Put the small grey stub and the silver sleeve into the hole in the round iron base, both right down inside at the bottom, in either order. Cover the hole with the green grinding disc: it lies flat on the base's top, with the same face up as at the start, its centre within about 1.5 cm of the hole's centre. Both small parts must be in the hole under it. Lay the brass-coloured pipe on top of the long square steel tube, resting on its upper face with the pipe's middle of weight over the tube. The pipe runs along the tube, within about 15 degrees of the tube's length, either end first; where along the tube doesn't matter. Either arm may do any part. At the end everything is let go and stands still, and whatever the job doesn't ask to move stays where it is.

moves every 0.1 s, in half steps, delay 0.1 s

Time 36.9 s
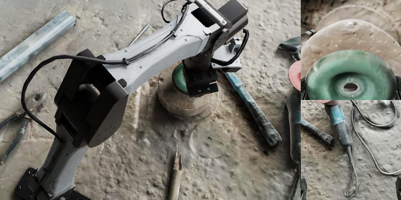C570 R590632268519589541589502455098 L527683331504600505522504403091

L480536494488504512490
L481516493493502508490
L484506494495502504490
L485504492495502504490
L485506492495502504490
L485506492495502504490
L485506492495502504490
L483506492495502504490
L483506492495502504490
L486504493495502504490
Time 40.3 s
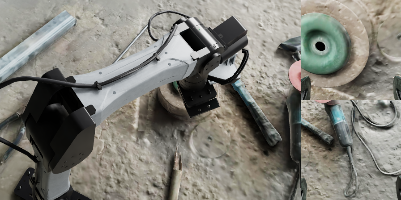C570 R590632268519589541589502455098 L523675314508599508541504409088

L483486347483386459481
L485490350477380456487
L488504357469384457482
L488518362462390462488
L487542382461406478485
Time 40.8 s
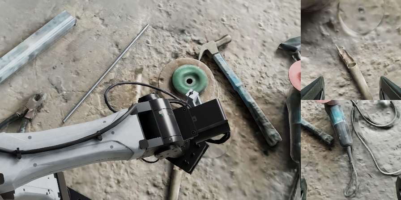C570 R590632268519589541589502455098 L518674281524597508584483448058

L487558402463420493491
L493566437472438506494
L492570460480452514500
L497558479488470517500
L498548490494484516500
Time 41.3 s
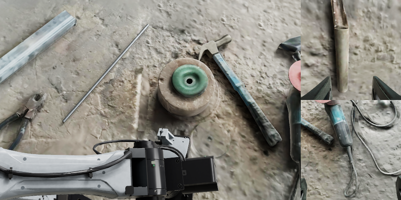C570 R590632268519589541589502455098 L516684265523597501596477486045

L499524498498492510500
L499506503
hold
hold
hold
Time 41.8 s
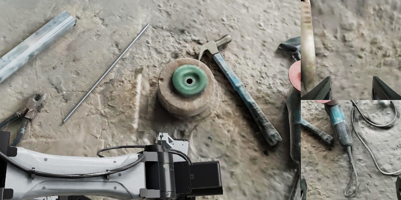C570 R590632268519589541589502455098 L516688264519598501598481491045

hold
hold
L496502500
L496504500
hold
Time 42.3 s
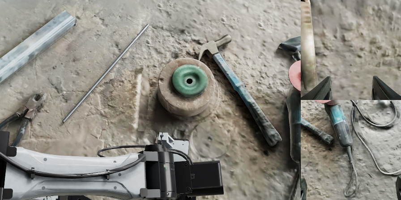C570 R590632268519589541589502455098 L516688264519598501598482491045

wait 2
L479500516505506496500
L460498532507514492500
L442500545511518490500
L436498548513520490500
L453500536511518490500
L465506525508514494500
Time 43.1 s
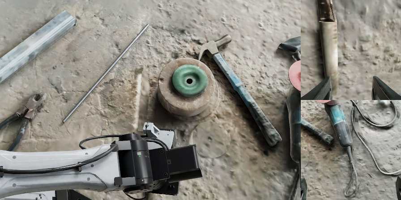C570 R590632268519589541589502455098 L508687270522597504597479488045

L483506510505510497500
L494506501503508501500
L499504498502506499500
L499504498
L498504501
L498504501
L498504501
L500504500
L499504498
L498504501
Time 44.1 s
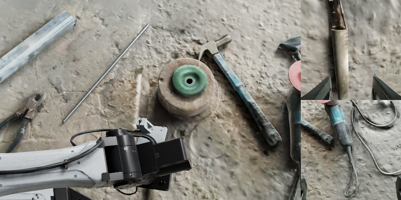C570 R590632268519589541589502455098 L505687272523597505596478484045

L498504501
L498504501
L499504498
L498504501
L498504501
L500530500499500512500
L504554498494498525500
L502570499493498532500
L506564499494498529500
L510542502498498519500
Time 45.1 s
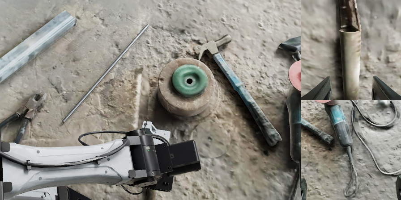C570 R590632268519589541589502455098 L503697272507600501599493485045

L512530501498500514500
L512522501498500510500
L507520501500500509500
L499510498500500504466
L492506497500500504466
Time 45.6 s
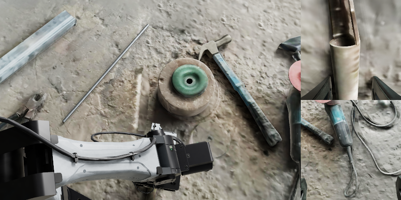C570 R590632268519589541589502455098 L505702273498600499599502485037

L488506497500500504481
L485506496500500504490
L485506496500500504490
L485506496500500504490
L485488496502500495490
L488468497504500485490
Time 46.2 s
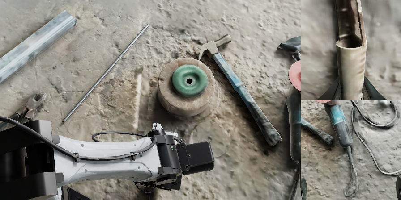C570 R590632268519589541589502455098 L506702273499600499599501485021

L488448497505500473490
L497432499508500465490
L500442500508500470490
L497458499505500478490
L497482499502500490490
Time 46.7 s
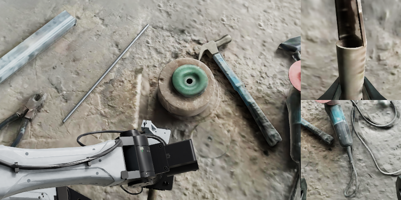C570 R590632268519589541589502455098 L505692272516599503598485485021

L497494499501500497490
hold
hold
hold
hold
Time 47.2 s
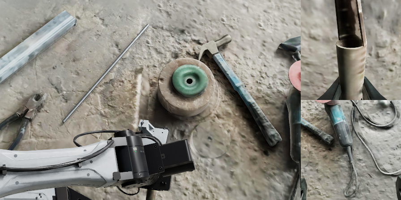C570 R590632268519589541589502455098 L504691272517598503597483484021

hold
L496478515505504491490
L489460529508508485490
L477458568515514491490
L466470602518520500490
L449490632517528518490
L444494648516536525490
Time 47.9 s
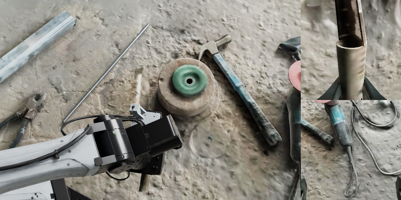C570 R590632268519589541589502455098 L499686283521597509597481483021

L431492649512544525490
L417492643507550525490
L395492629503552525490
L384494616498556523490
L373494606494556520490
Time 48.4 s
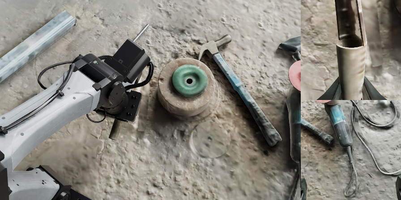C570 R590632268519589541589502455098 L482687312506599510595497470021

L368494600491556518490
L364496597491556513490
L363496595489556510490
L365498594491552504490
L369498592492550502490
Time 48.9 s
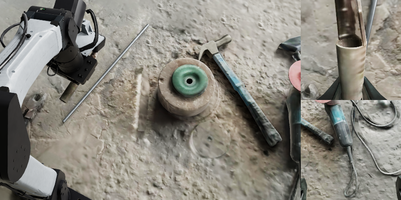C570 R590632268519589541589502455098 L453686334499600503587503451021

L377500586494546501490
L385502580496540502490
L400506569498534501490
L410510562499530498490
L424518551499524498490
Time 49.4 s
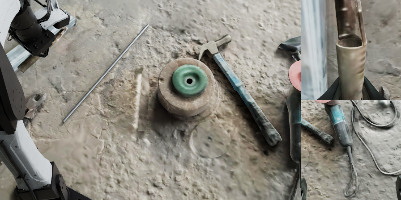C570 R590632268519589541589502455098 L428687352496600502577504436021

L435524546496520497490
L461534529494514496490
L478542519491510495490
L494538505490506493490
L497528504493504494490
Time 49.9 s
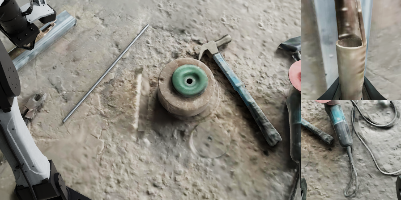C570 R590632268519589541589502455098 L418693359497600499572502430021

L498512505
L501502506503502496490
L500502504
L500502504
L502502504
hold
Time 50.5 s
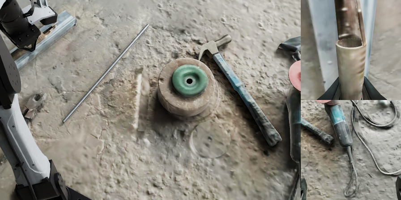C570 R590632268519589541589502455098 L418695359497600498571501430021

hold
L500502500501500497518
L500500500500500500518
L501500497500500500513
L501498497
L498474496507500501500
